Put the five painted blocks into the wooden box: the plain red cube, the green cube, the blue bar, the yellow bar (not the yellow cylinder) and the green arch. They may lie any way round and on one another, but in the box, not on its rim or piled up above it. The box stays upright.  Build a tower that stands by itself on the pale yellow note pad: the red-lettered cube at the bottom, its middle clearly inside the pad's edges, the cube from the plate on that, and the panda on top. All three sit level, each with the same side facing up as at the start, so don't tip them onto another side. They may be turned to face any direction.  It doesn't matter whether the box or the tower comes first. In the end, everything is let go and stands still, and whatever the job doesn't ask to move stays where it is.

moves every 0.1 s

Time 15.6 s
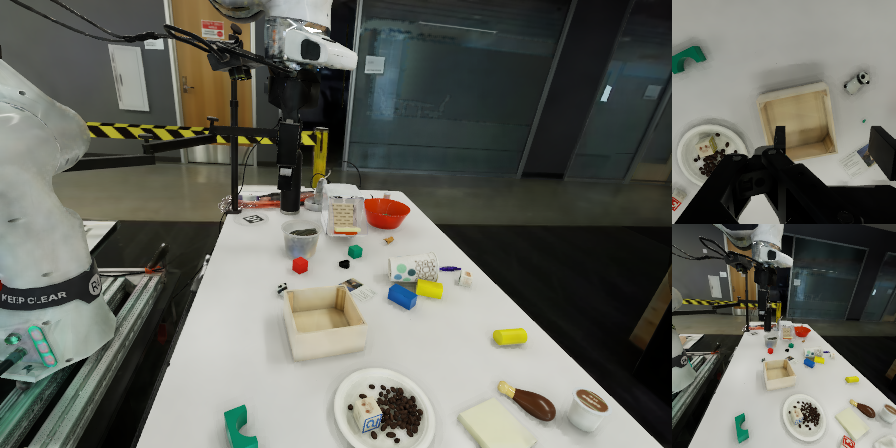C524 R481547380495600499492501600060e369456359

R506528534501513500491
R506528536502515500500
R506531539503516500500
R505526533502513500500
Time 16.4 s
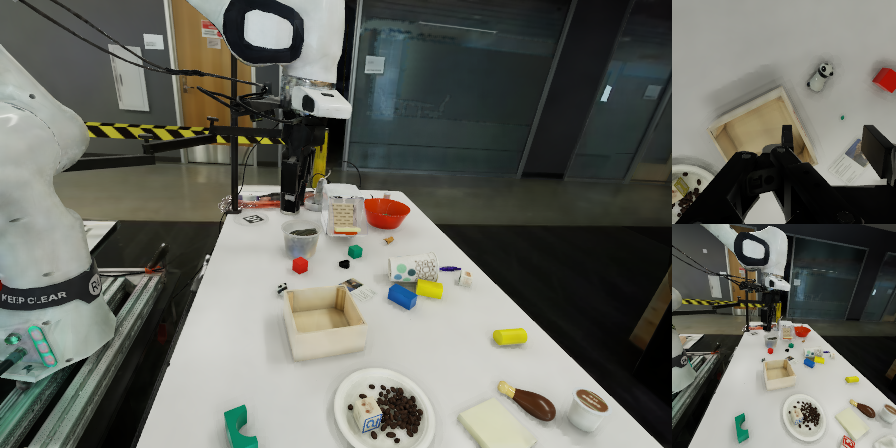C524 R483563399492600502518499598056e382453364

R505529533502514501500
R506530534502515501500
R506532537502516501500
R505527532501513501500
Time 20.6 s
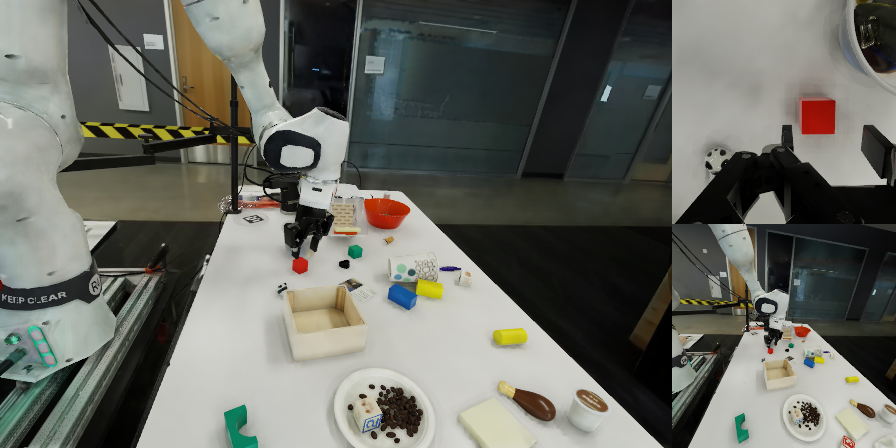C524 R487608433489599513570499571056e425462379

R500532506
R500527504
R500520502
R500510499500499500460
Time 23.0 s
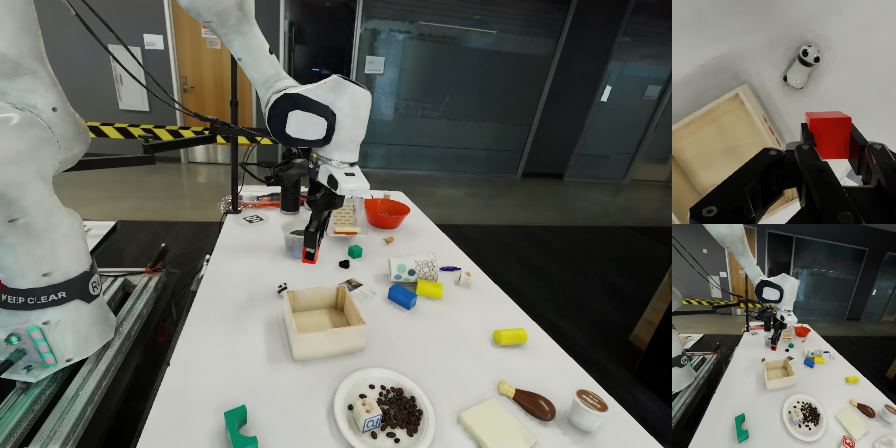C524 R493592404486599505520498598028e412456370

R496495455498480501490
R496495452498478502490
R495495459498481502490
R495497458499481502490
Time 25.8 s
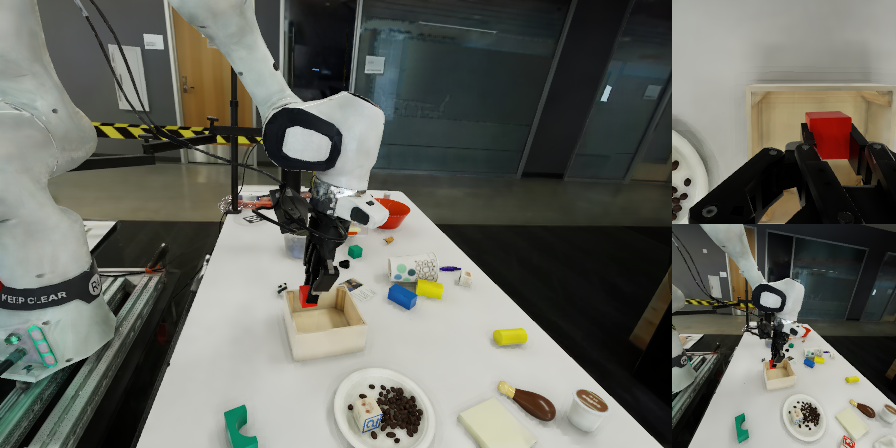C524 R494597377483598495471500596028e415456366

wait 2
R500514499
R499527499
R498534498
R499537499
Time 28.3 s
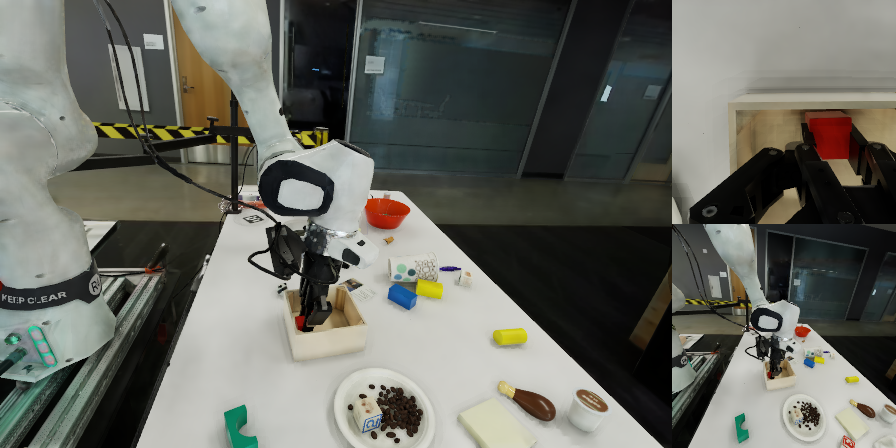C524 R493615376484599496471500596028e428461367

R501501501
R501501502
R500501502
hold
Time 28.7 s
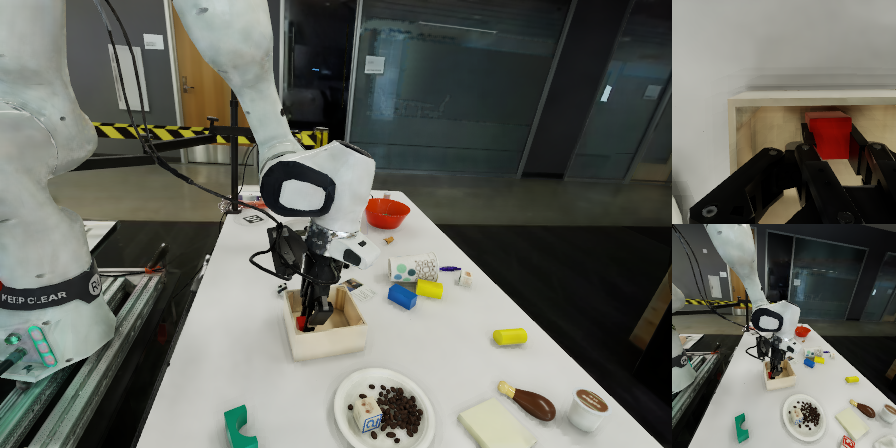C524 R493615376484599495472500596028e429462367

hold
hold
hold
hold
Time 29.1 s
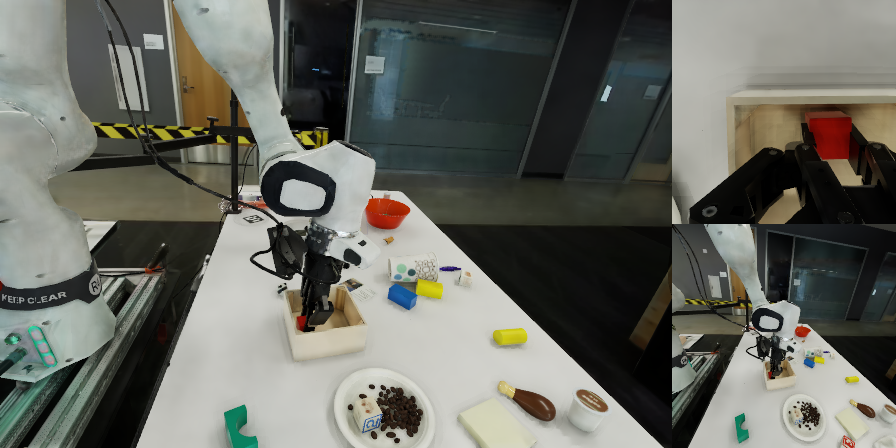C524 R493615376484599495471500596028e429462367

R499500500500500501516
R499500500500500501516
R499500500500500501516
R499499500501500500508
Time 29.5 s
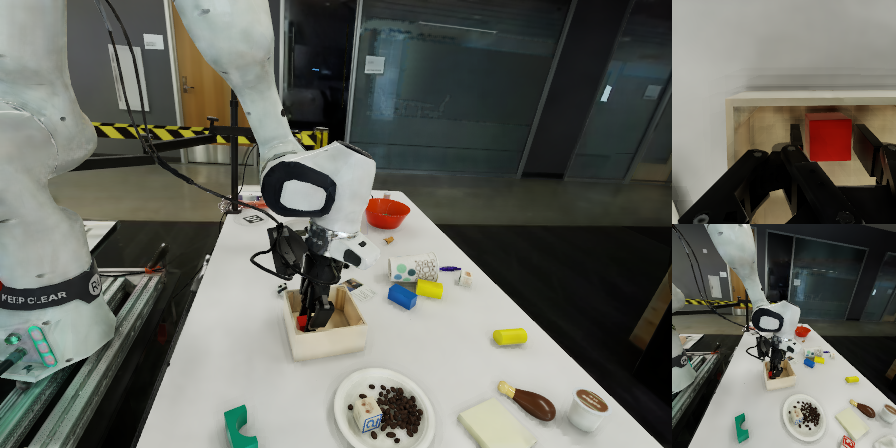C524 R493616376483598495471500596044e429462367

R497474499
R496450499
R501432503500507498500
R507422507499514496500
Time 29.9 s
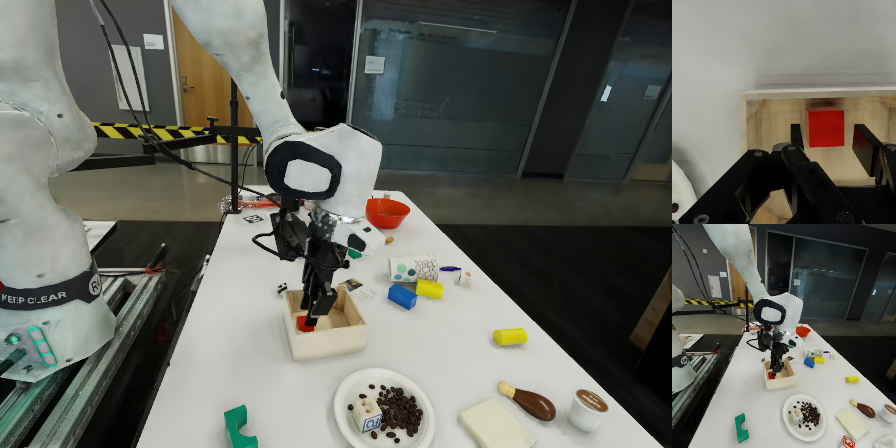C524 R494606376482598495475501597043e423459367

R516434515499518495512
R523450521500519495512
R525468523500517496509
R530484525500517497500
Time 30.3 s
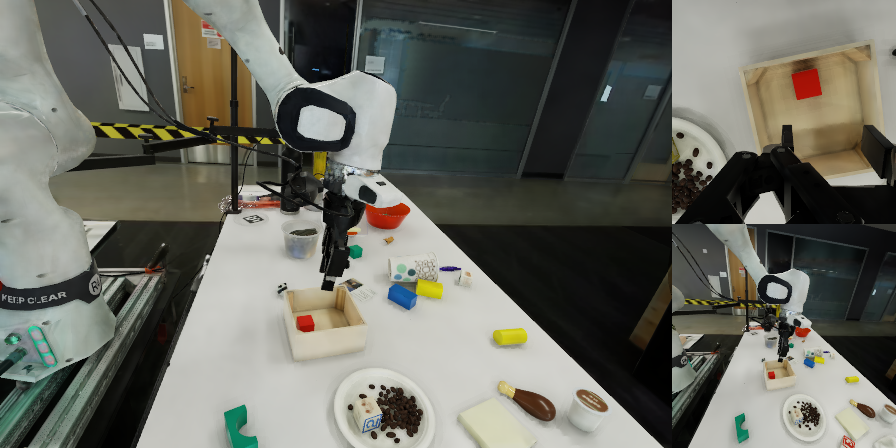C524 R502590380487599495492504600056e414456367

R534493527500518497500
R536499527501517498500
R539503528501517498500
R541504529501518498500
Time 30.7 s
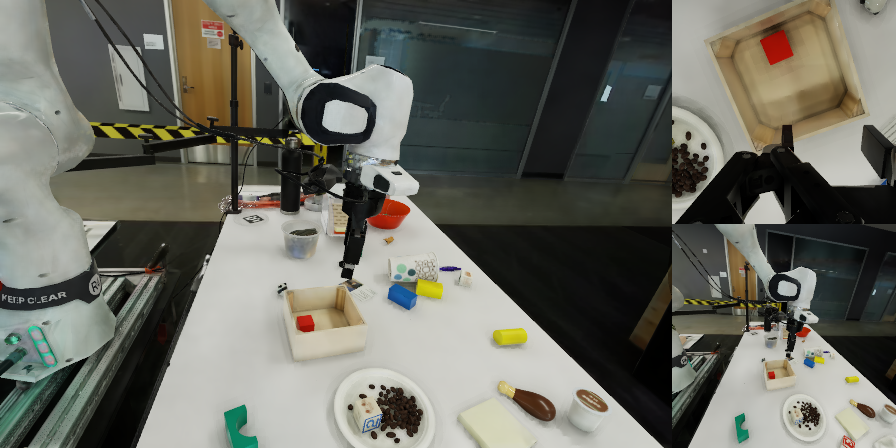C524 R512588387491600496510505599056e420458368

R540504528501517498500
R541503528501517498500
R542503528501518498500
R541502527501517499500
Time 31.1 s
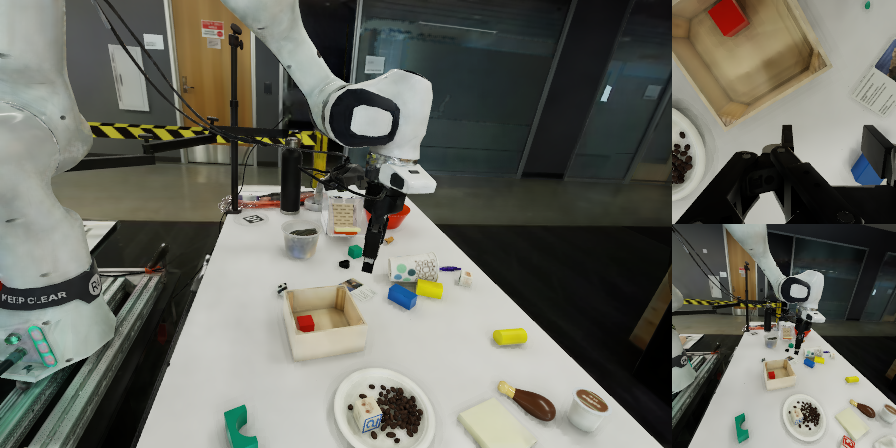C524 R524588394494600497527504596056e428462370

R542503527501517499500
R544504527501517498500
R542505525501516498500
R540514524501517498500
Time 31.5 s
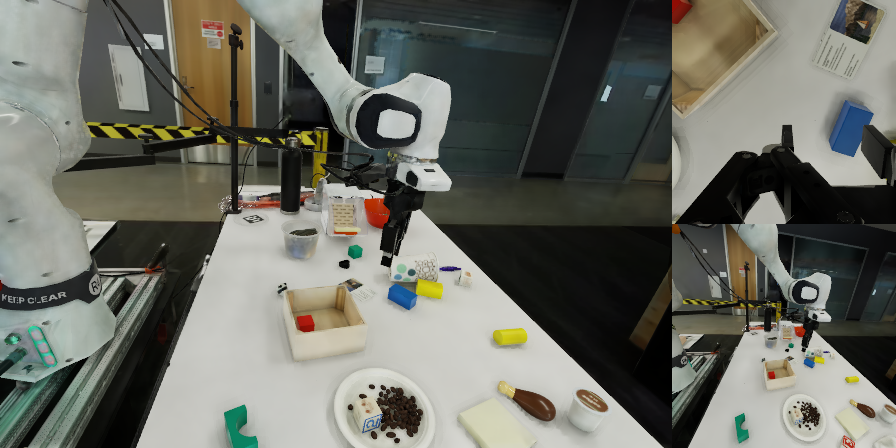C524 R534589401496600499541503591056e436466373

R538520521500517498500
R534524518500516498500
R526519513501512499500
R520520509501510498500
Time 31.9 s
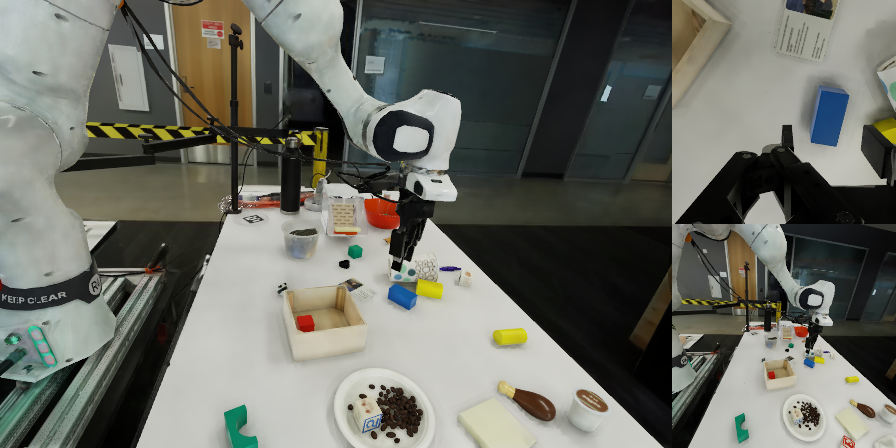C524 R543595407497600499556503583056e444473376

R516519505501509498500
R513518504501508497500
R512517504502507497500
R510515504502506497500
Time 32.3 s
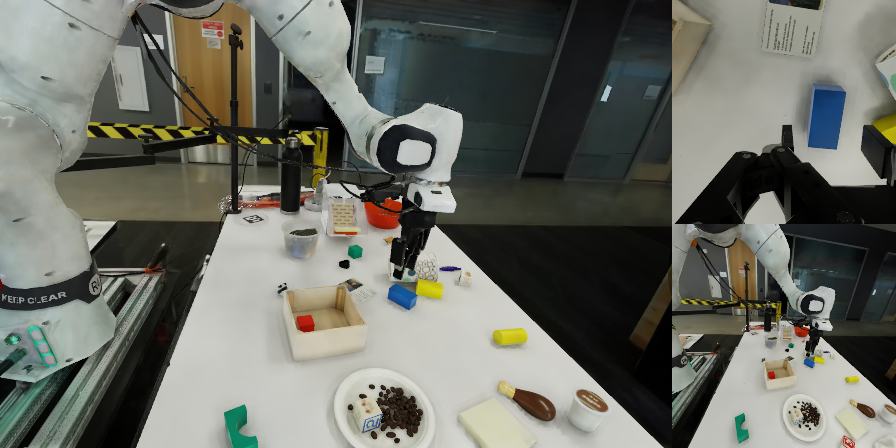C524 R545601407497600498562503578056e448476378

R509512504502506497500
R509510504502505497500
R509509504502505497500
R509509504502505496500
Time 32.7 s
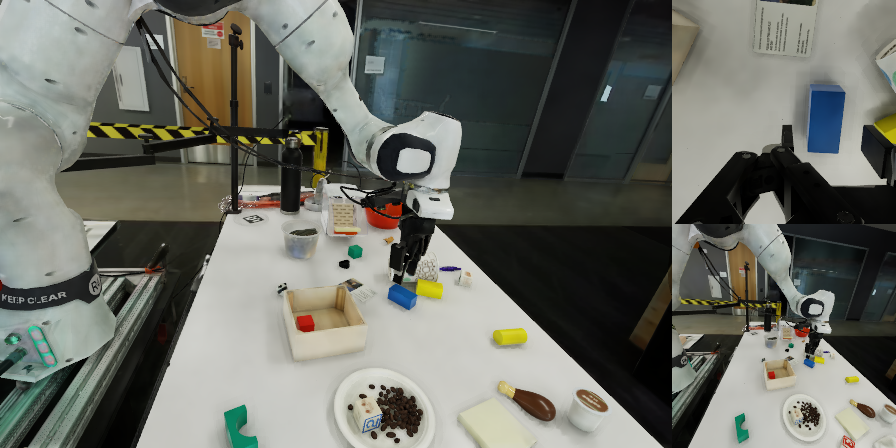C524 R545604407497600498566503575056e449478378

R508508504502504497500
R507506504502503497500
R506503503502502497500
R506501503502501497500
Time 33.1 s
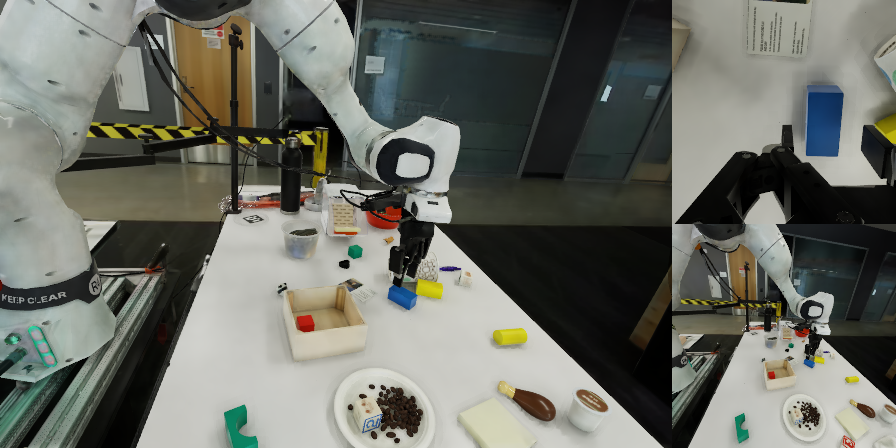C524 R546606408498600498567503574056e450479379

R506500502502501497500
R506500502502501498500
R504500502
R502501502
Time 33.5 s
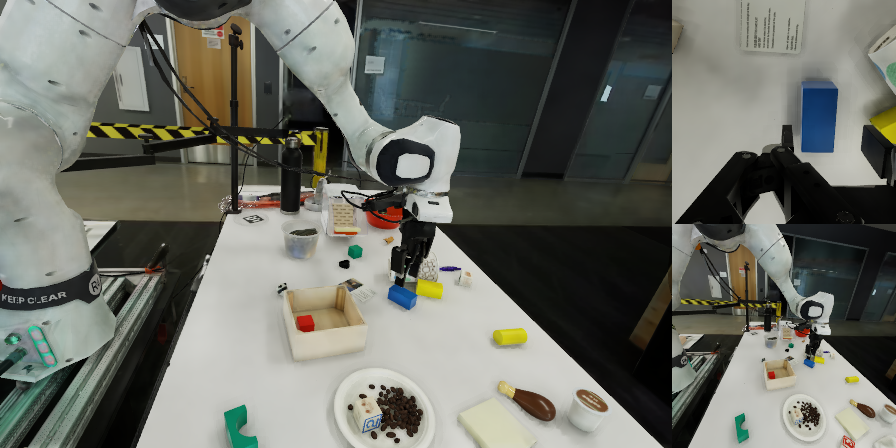C524 R547606408500600499568501573056e450479379

hold
hold
hold
hold
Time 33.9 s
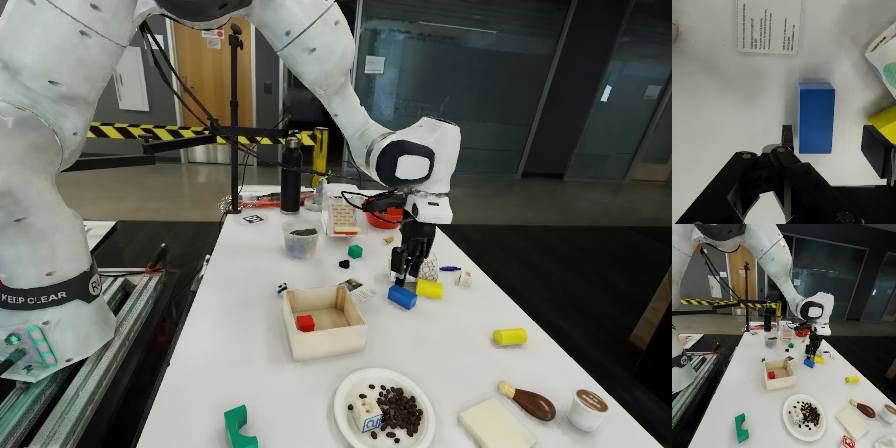C524 R547606408500600500568500573056e450480379

hold
R502512499501499500500
R505525499501498500500
R506531499
R506533499
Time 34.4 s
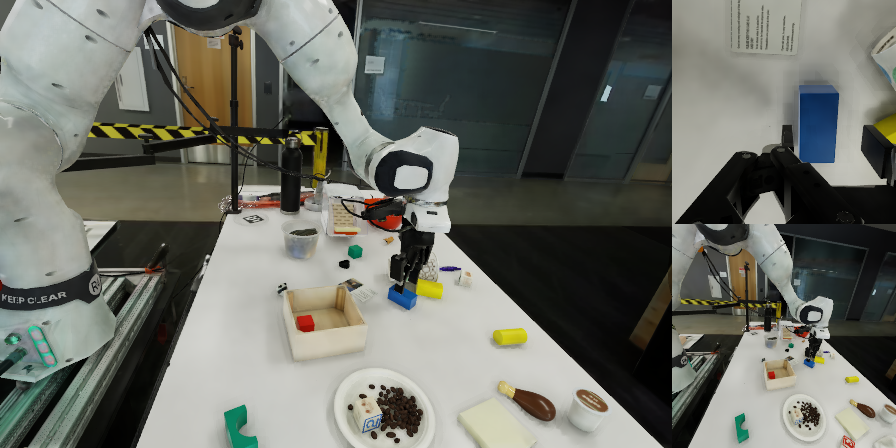C524 R548612408500600500568500573056e452482379

R505525499
R503517499
R500507499500498500460
R497500498500498500460
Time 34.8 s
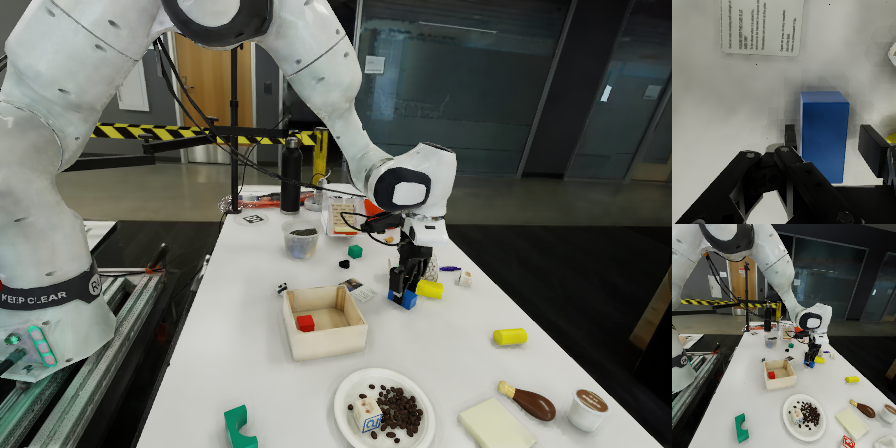C524 R548618408500600500568500573052e455485380

R497497498500498500460
R497496498500498500460
R497496498500498500468
R497496498500498500471
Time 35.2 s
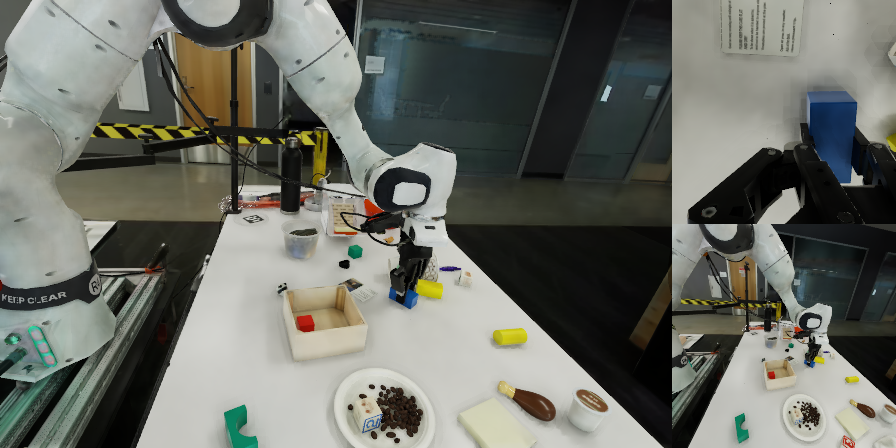C524 R548618408500600500568500573029e455485380

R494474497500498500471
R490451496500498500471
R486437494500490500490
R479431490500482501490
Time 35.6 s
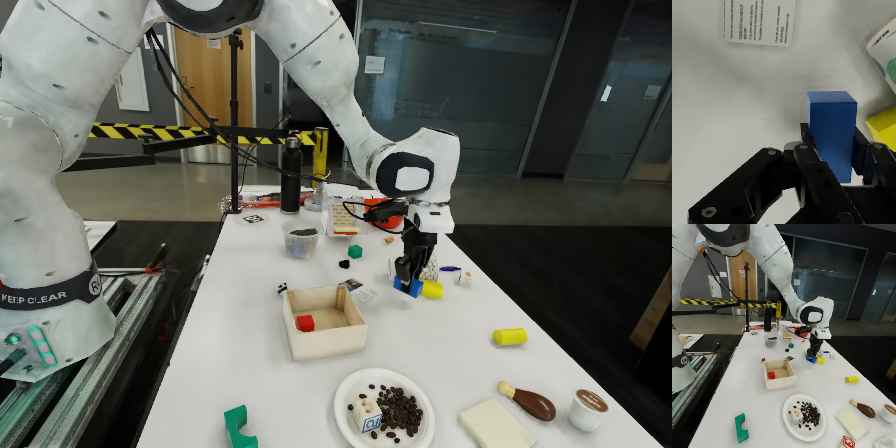C524 R550608409502600501564498576029e451481379

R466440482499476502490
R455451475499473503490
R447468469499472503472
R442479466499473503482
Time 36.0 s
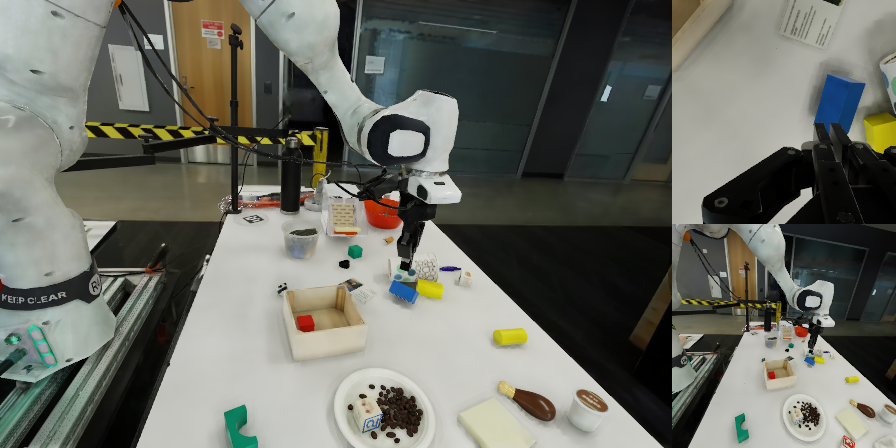C524 R543594403502600501543498590004e442471375

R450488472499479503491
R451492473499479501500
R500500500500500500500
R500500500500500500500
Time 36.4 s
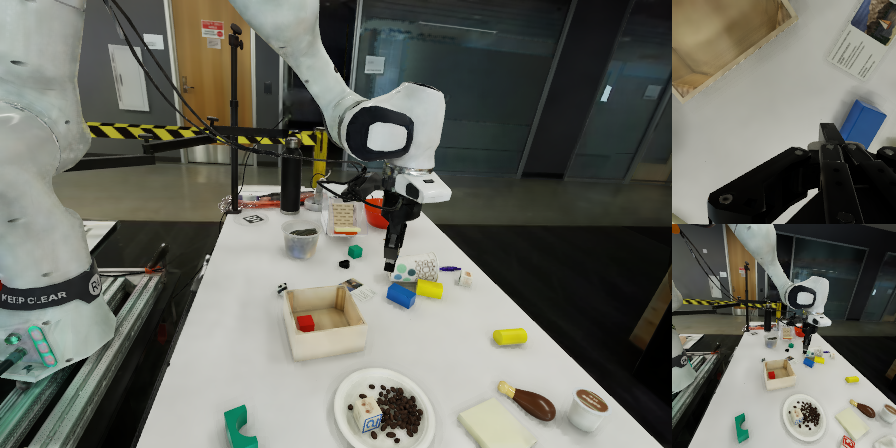C524 R534592398500600501531499595000e435466372

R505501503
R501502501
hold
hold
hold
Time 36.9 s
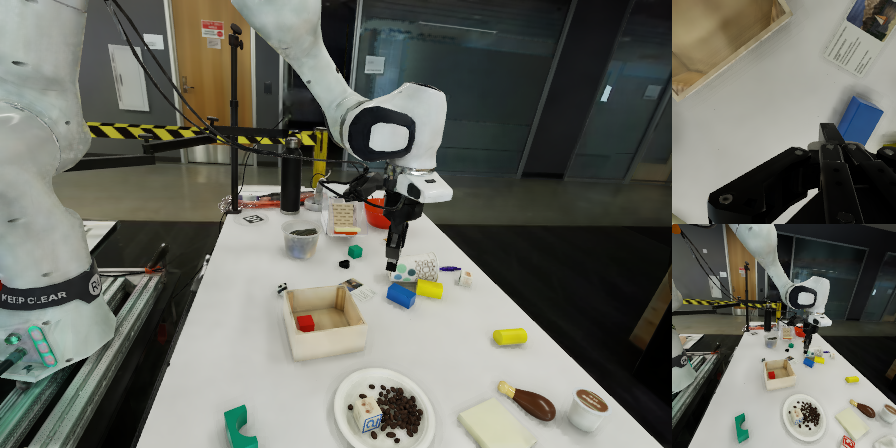C524 R535592398500600501531499595000e436466372

R510508509500507501540
R519515517499514501540
R518515515499513501540
R520519517499515501540
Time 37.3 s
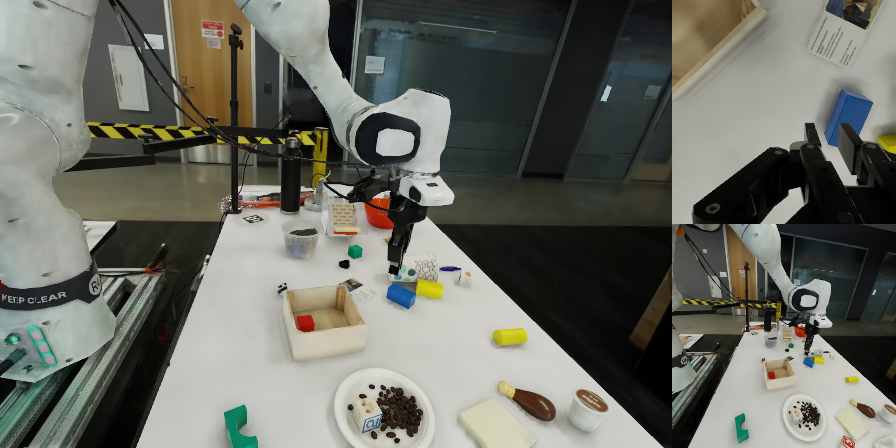C524 R538595402500600502540498591027e440469373

R519519516498515501534
R519517516498515501524
R515512512498511501515
R512512508498510501506
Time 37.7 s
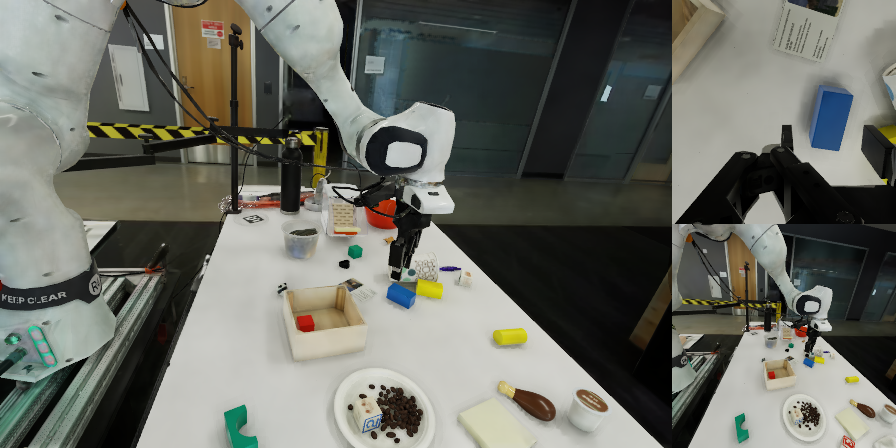C524 R543600407500600502552498586056e445474376

R510511504497509501500
R508510502497509501500
R507509502497508501500
R506509502498507501500
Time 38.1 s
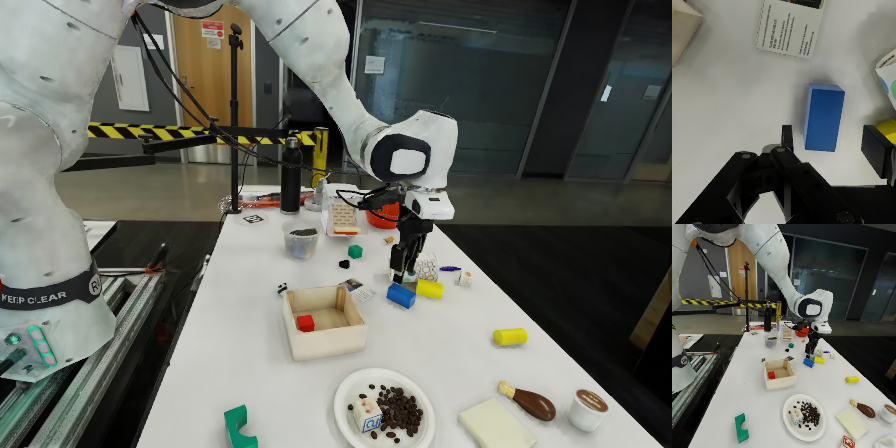C524 R545603408500600502558499582056e448477377

R505508502498507500500
R505508502498507500500
R505507502498506500500
R504505502498505500500
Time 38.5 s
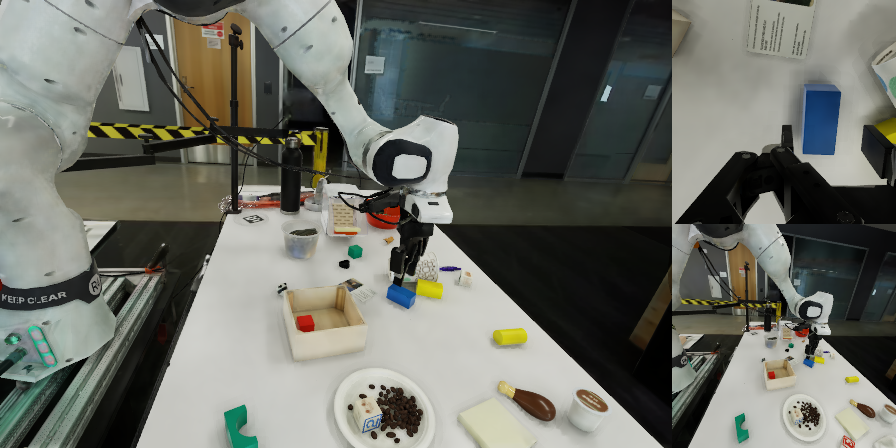C524 R546605409499600501562499579056e449478378

R503503501498503500500
R502501500498503500500
R502500499
R501500499
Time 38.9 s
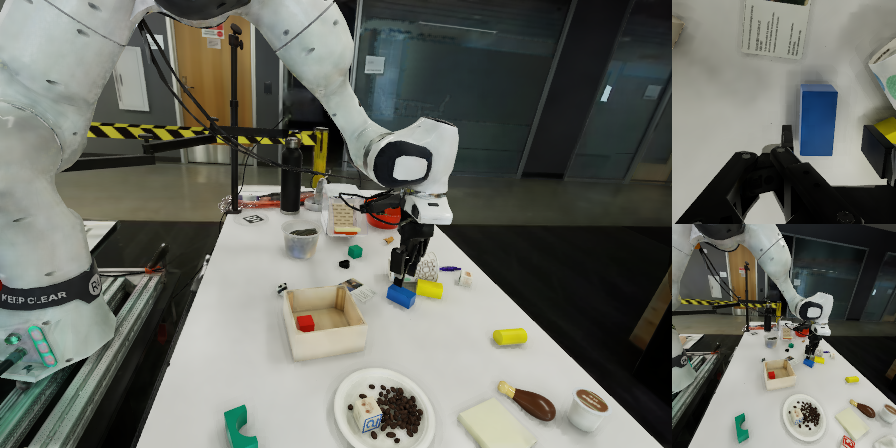C524 R546606409500600501563500578056e450479378

hold
hold
hold
hold
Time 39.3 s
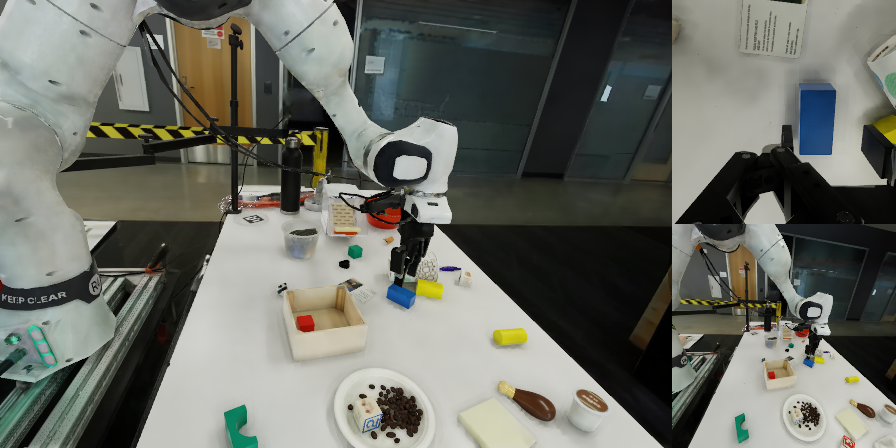C524 R547606409500600500564500577056e450479379

hold
R499499498
R499499498
hold
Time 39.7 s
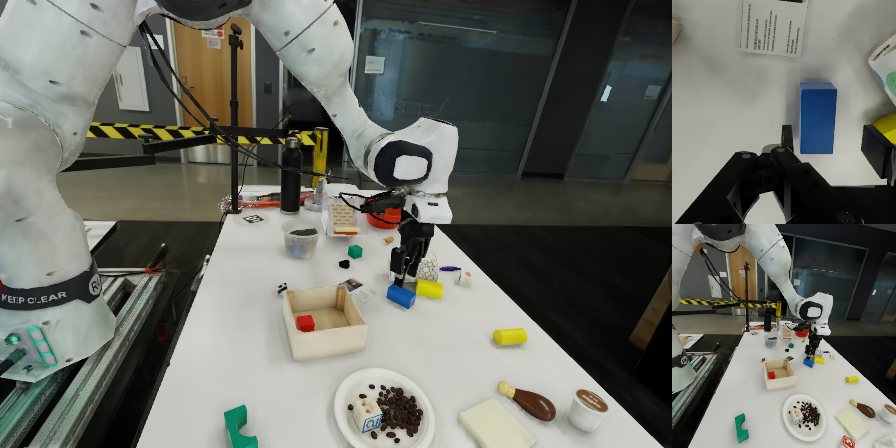C524 R547606409500600500565500576056e450479379

hold
hold
R501510499
R502519499
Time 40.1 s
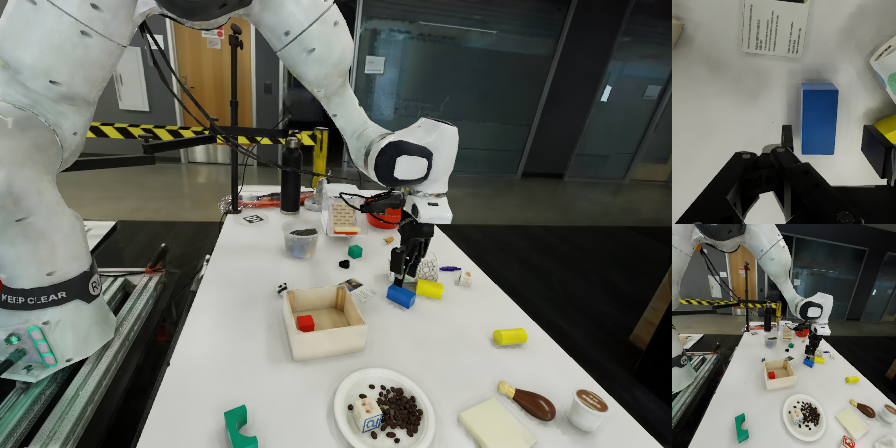C524 R546607409499600499564501576056e450480379

R503525500
R506526500
R508523501
R509519501501499497500
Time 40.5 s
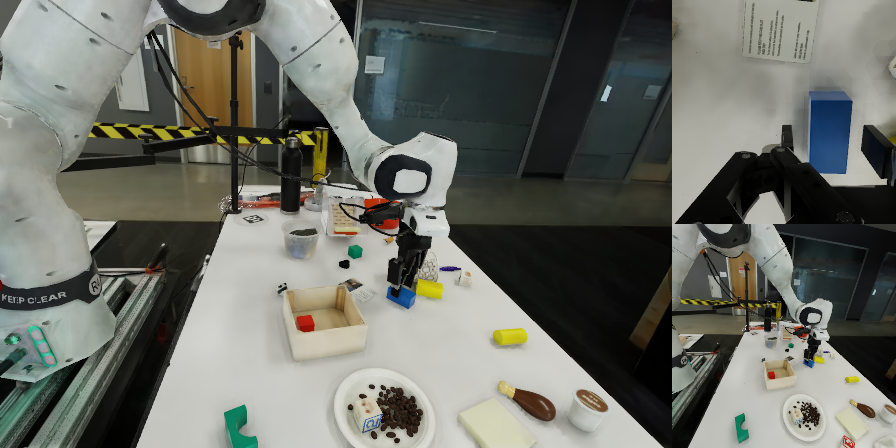C524 R546614408497600499564503576056e453483380

R509515502501499497500
R509512502501499497500
R508509502501499497500
R505504501501499497500
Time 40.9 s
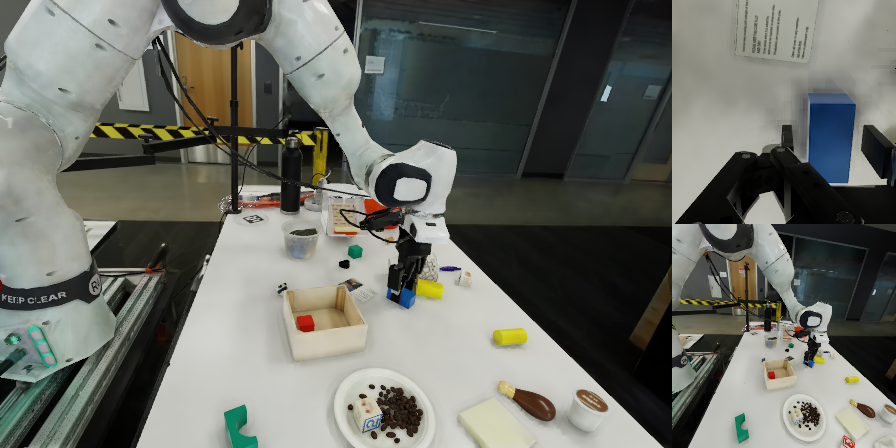C524 R546617408497600498564503577056e454485381

R502501500501499497500
R501499500501499497500
R501499500501499497500
R501499500501499497500
R501499500501499497500
R501499500501499497500
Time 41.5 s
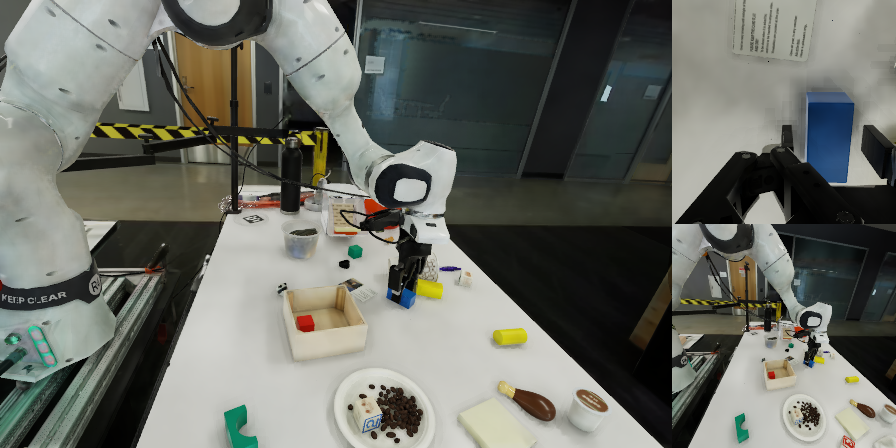C524 R547617409497600498564503577056e455485381

R499500499501499497500
R497500499
R496498498
R497497498
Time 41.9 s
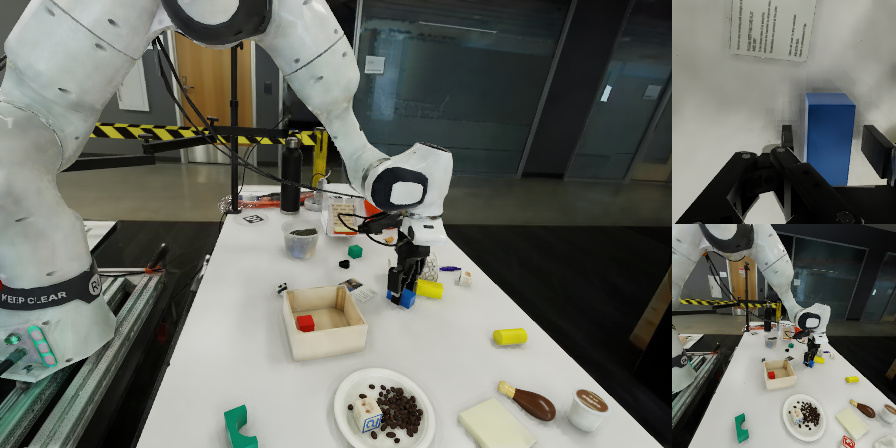C524 R547618409500600499564501577056e454485381

R498496499
R499497499
hold
hold
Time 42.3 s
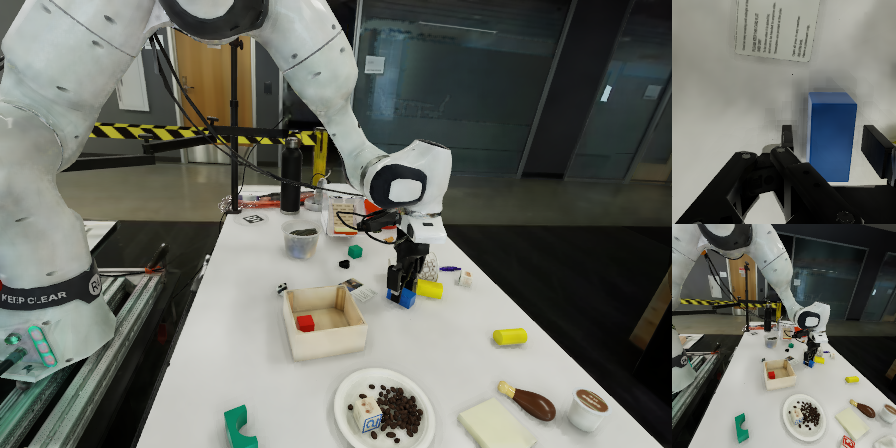C524 R546616408500600499564501577056e453484380

hold
hold
hold
hold
R501501501500500500460
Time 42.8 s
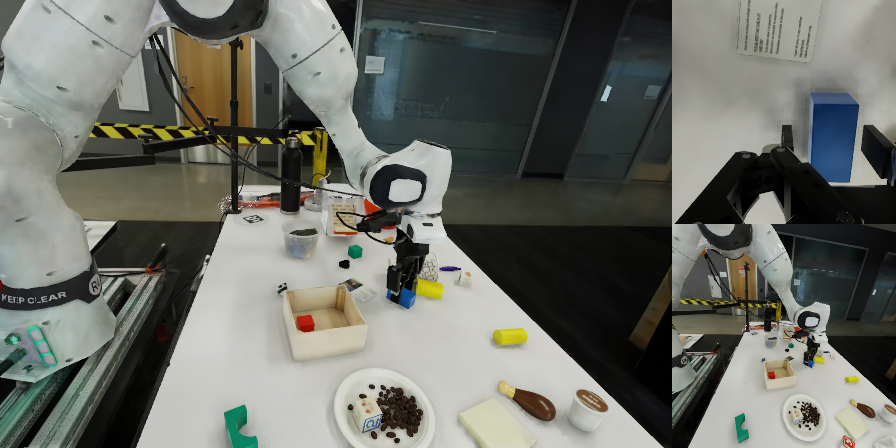C524 R546617408500600499563501577054e453484380

R501501501500500500460
R501501501500500500460
R501501501500500500460
R501501501500500500468
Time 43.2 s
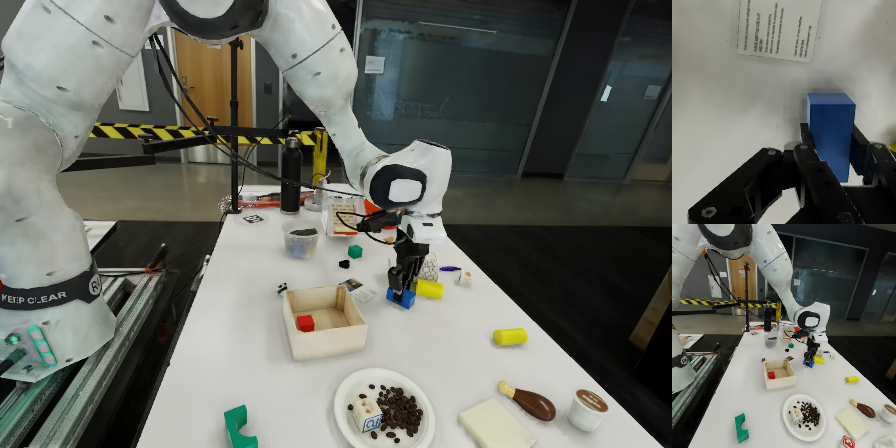C524 R546617408500600499563501577029e453483380

R501501501500500500471
R498479500500500500471
R495456499500500500471
R491441497500492501490
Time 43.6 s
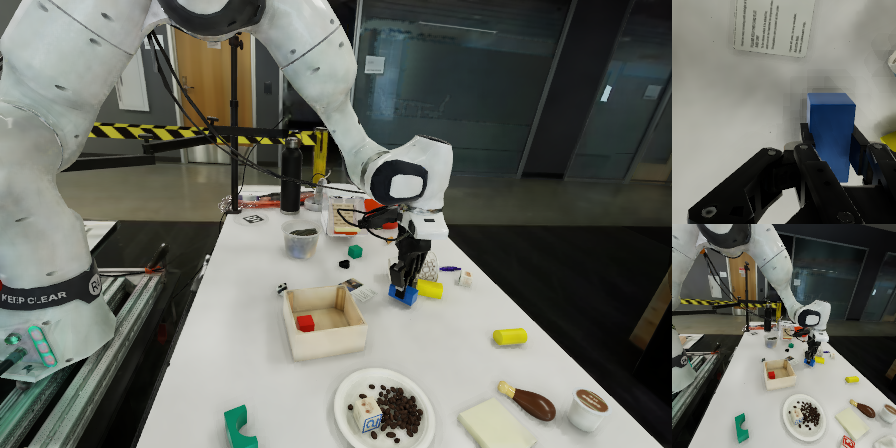C524 R547612408501600500563499578029e452482380

R483434493500484502490
R470441485500478502490
R460453477500476503490
R451469471499475503490
